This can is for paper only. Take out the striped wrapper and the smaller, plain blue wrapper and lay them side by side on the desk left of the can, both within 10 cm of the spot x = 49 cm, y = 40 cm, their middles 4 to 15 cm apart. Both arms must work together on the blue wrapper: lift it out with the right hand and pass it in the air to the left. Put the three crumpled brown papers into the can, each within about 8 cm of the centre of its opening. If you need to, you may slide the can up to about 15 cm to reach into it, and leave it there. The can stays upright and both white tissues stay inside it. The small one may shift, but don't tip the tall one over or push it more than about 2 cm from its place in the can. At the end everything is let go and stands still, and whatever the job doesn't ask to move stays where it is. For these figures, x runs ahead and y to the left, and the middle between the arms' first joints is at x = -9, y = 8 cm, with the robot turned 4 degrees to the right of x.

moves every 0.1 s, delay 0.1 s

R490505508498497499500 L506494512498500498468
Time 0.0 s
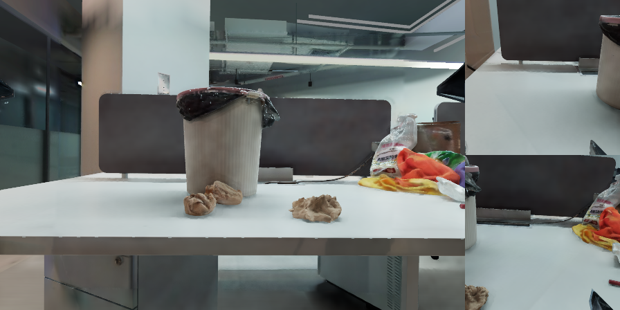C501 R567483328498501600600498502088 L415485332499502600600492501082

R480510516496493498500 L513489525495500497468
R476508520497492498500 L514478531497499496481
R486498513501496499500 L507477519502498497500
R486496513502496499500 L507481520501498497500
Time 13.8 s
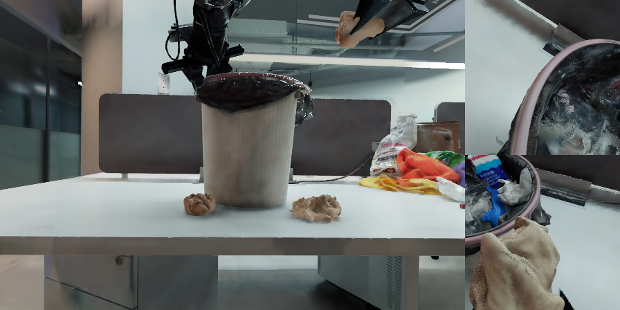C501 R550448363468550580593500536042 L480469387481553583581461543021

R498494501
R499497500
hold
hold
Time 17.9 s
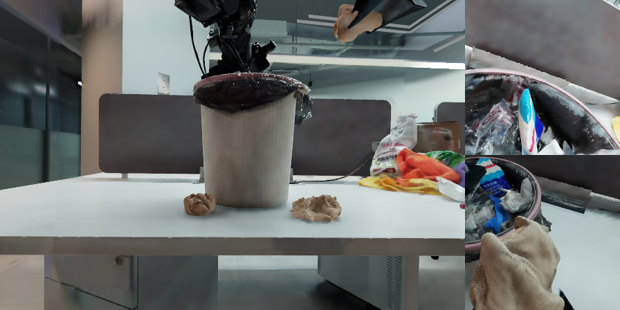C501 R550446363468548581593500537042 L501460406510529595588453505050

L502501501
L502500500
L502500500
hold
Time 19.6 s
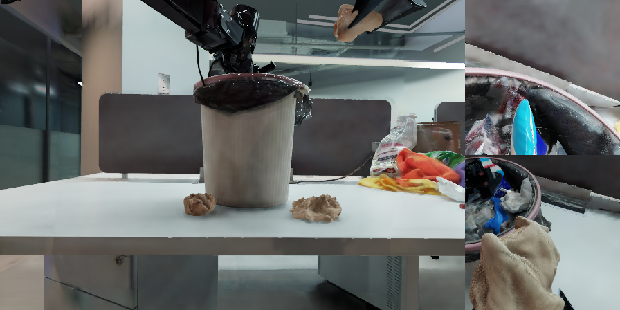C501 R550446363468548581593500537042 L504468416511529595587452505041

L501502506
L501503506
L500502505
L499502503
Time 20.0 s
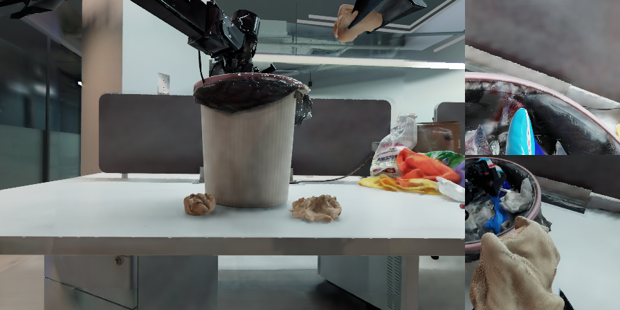C501 R550446363468548581593500537042 L504468418511529595587451504040

L499502501
L499503500
L499503500
L499502500
L499502500
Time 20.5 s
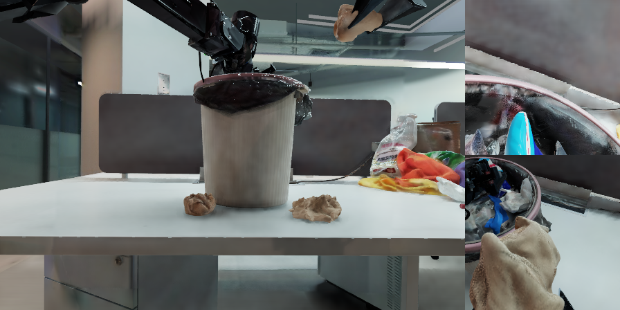C501 R550446363468548581593500537042 L504468419512529595587452504040

L499502500
L499502500
hold
R493502505 L500501500499499500460
R485504510499499499490 L500501500499499500460
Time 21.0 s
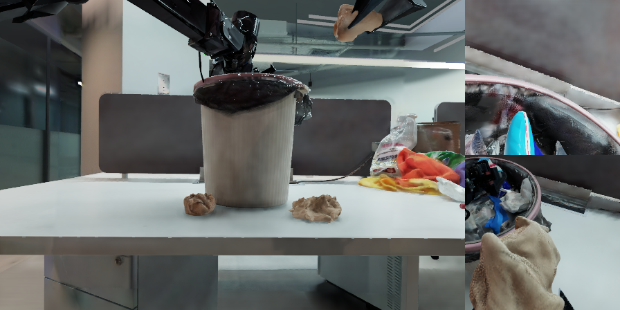C501 R549446363468548581593500537042 L504469419511530595588453505026

R481506514 L500498500500499499475
R481506514498500499490 L500496500501499499490
R482505514 L500497500501499499490
R482505514498500500490 L501497500501500499490
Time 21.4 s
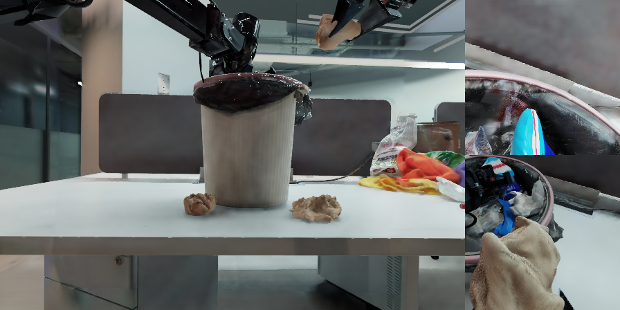C501 R541449368467551580592500539042 L504470419510531595588453506011

R483505514 L497482498
R483505513499500499490 L494468497503500499490
R489503509 L494472497
R490501508499501500490 L488471497503501503490
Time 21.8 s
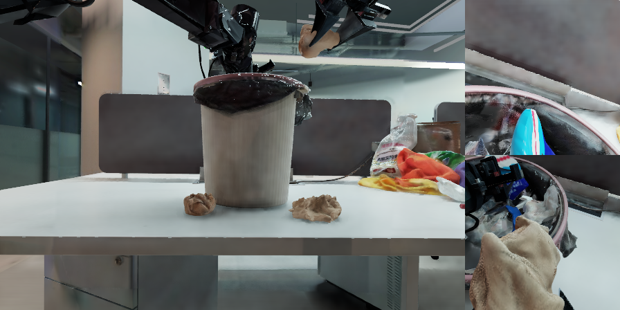C501 R534451372466553578592499540042 L503463418511528595587451505011

R489501509 L481468496503501506490
R488504509498500499490 L478462496504502508490
R487505509 L472468496501502510490
R488504509 L466480497497502513490
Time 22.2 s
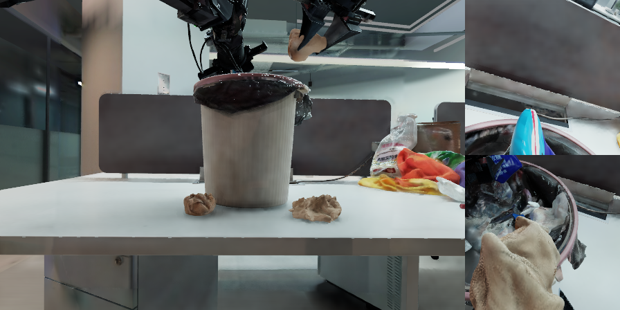C501 R530451376466553578592499540042 L495452417509526596591459502011

R488505508 L464486496495502515490
R488505509498501500490 L463490495494502515490
R487503511 L463493495493503515490
R488503509498500499490 L466495495493503513490
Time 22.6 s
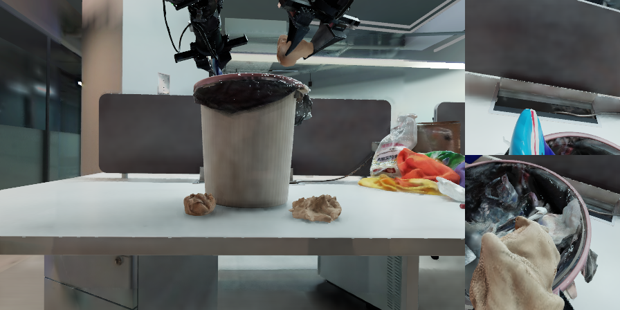C501 R525453379466554577592500540042 L481448417505534594597476504011

R488505509 L466501495493503514490
R486506509 L465504495492503515490
R488506508498500499490 L470504496493502513490
R488505508 L470510495491502513490
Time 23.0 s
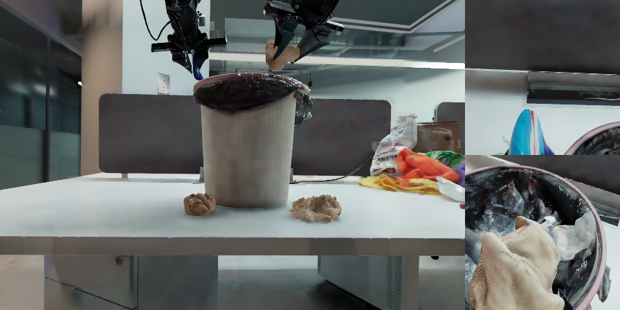C501 R519454383466556576591499541042 L466451416499545589600494504011

R487504510497501499490 L469512494490503514490
R489505508 L474509495492503511490
R489507507 L474512496492502511490
R488506509498500499490 L471516496490502513490
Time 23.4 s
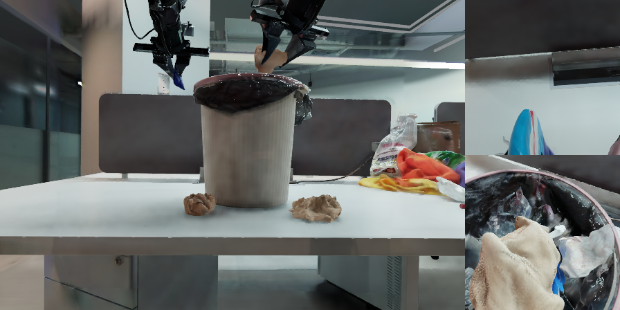C501 R514455386467557575591500541042 L457455415494553585600507503011

R489504508 L478516496491503511490
R489506508 L478520497490503511490
R487505509498500499490 L478527497488504512490
R488506508 L482525497489503511490
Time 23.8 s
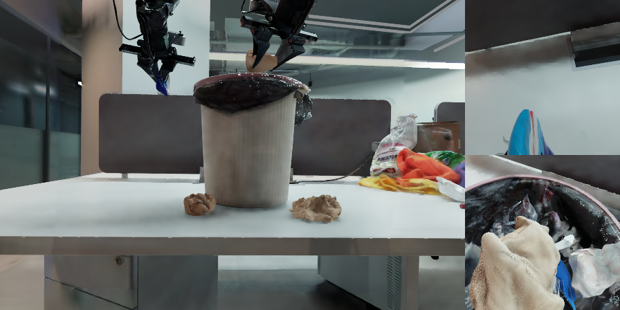C501 R509455390466557575591500542042 L448461414488561578598522498011

R489507507497500499490 L482527498490503511490
R489506509497501499490 L479530498490503513490
R489506507 L480527498492503512490
R489508507497500498490 L480525499493502512490
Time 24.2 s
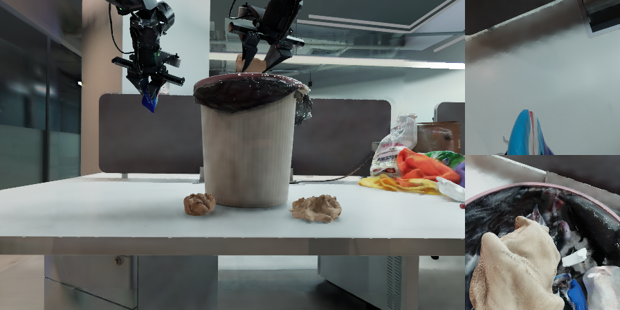C501 R504457394466559573591500542042 L441473413481569570593535491011

R489507508 L478524500494503513490
R490507507 L480521499495503513490
R489508507 L481524499495503513490
R488508509498501499490 L480524499495503514490
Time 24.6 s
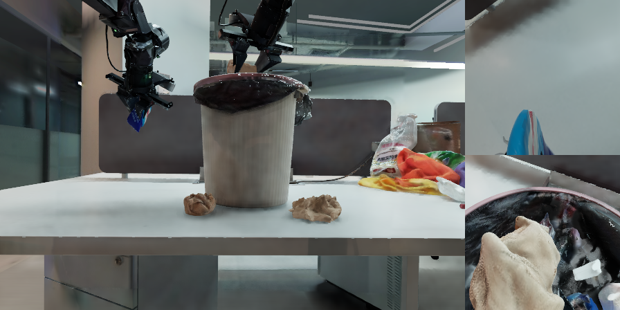C501 R499458397466560572590500543042 L434484412472572564587548484011

R490508508 L482521499495502513490
R491511507 L482523499494502513490
R490511508 L481528499494503514490
R491511507 L483531499493503513490
